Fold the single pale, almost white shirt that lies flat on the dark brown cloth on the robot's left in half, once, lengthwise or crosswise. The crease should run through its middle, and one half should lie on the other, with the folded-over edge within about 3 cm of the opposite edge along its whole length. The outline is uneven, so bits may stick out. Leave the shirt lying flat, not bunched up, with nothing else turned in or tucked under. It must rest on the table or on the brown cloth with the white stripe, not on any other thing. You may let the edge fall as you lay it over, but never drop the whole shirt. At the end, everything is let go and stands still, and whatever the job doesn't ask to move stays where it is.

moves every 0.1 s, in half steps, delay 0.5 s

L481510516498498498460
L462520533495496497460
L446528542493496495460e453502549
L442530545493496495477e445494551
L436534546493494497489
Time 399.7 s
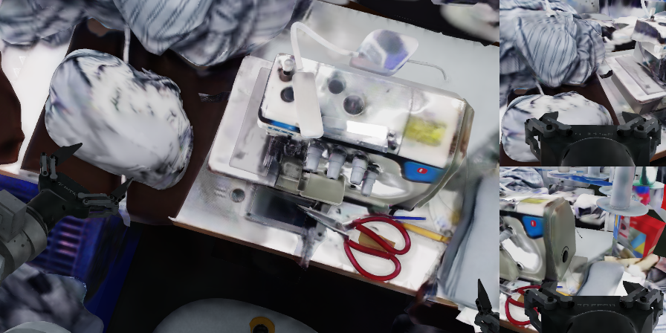C575 R602741270501555584600500499103e555705131 L446743317546557568583498445101e398695177

L459522529495496497500
L463522526495496497500e466486532
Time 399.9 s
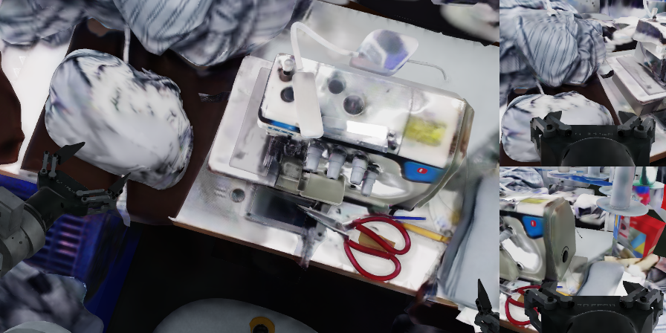C575 R602741270501555584600500499103e555705131 L443745321546558567584496445072e395696180

L457524536493496495500e456480544
L442534543491496498500
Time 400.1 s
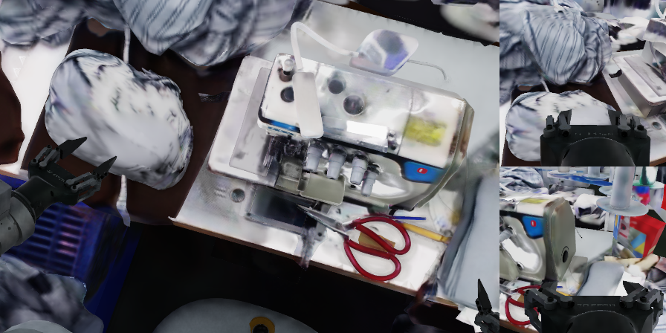C575 R602741270501555584600500499103e555705131 L439747325547559566584493446053e391696185

L461524527496496499500
L463524526495496497500
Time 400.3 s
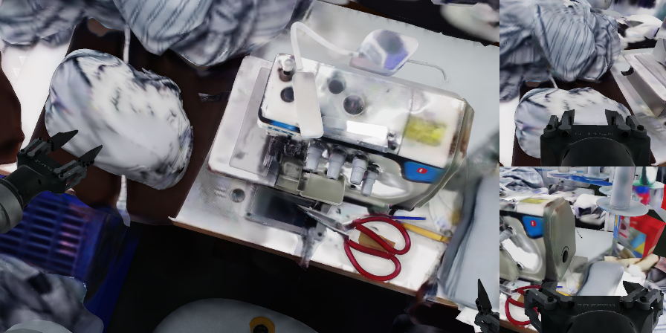C575 R602741270501555584600500499103e555705131 L434750328547559566585491448050e387696189

L459528537492496493500e463480549
L443532547492494493500e456472561
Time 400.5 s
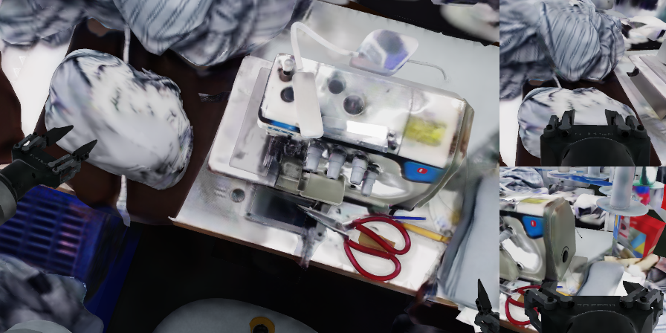C575 R602741270501555584600500499103e555705131 L430752332547560565585488449050e384695193

L458526525494496499500
L462528524493496497500
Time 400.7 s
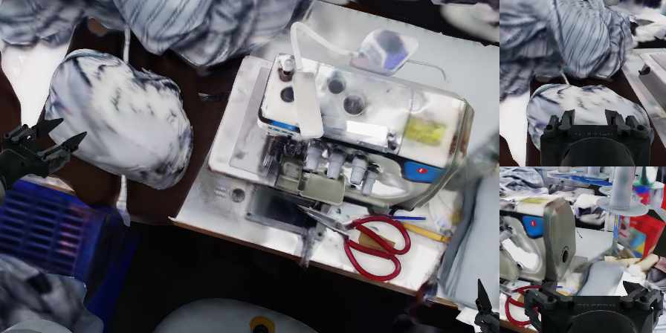C575 R602741270501555584600500499103e555705131 L426754335547561564586487450050e381695197

L461528539493496495500
L447536548491492496500e471482564
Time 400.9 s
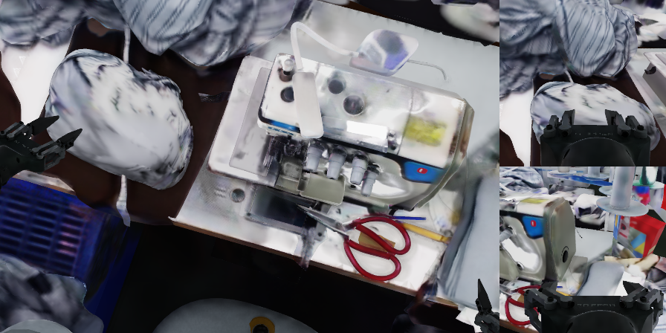C575 R602741270501555584600500499103e555705131 L423756339548560564586483451050e378694202

L465524528493494495500e474474542
L465528526493496497500
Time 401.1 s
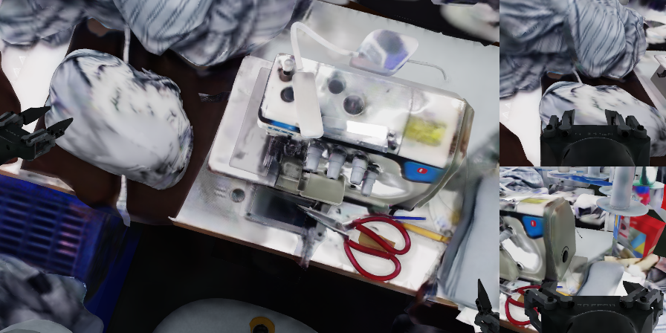C575 R602741270501555584600500499103e555705131 L418759342547562563586482453050e375692207

L462538535490494494500
L456536544490494494500
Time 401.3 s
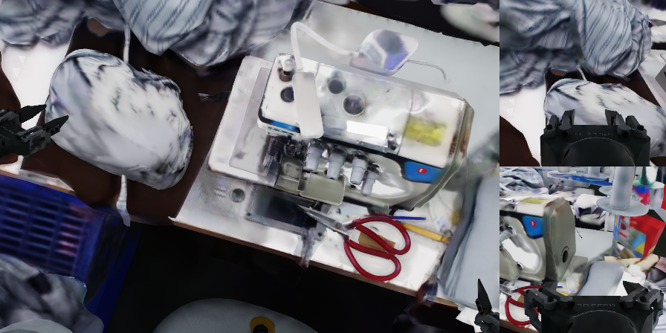C575 R602741270501555584600500499103e555705131 L415761346548562562586479454050e373692211

L466528530493496495500e486484548
L478528523493494495500e487482544
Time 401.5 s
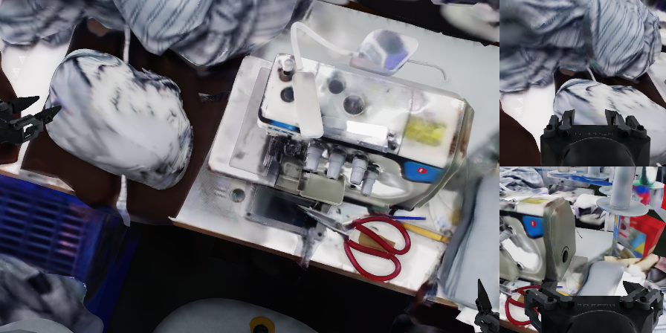C575 R602741270501555584600500499103e555705131 L411763350548562562587476457050e371691216

L488530521491494496500
L490528521493496497500
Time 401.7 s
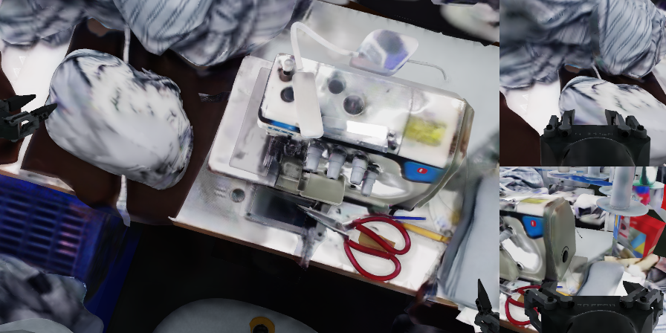C575 R602741270501555584600500499103e555705131 L408767353549563560587473459050e370690221

L492520518495496497500
L495516513495498497500
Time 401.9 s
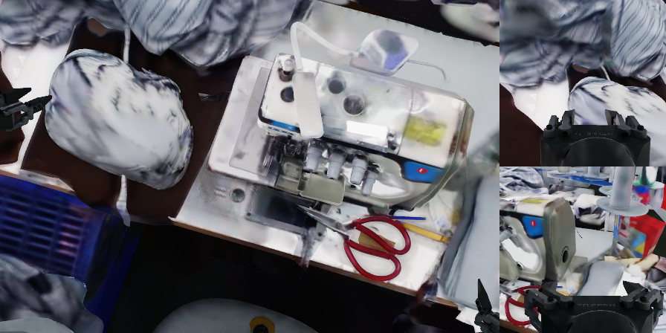C575 R602741270501555584600500499103e555705131 L405769357549563560587470460050e369689227

L496514511497498497500e493484526
L494510511e491480524
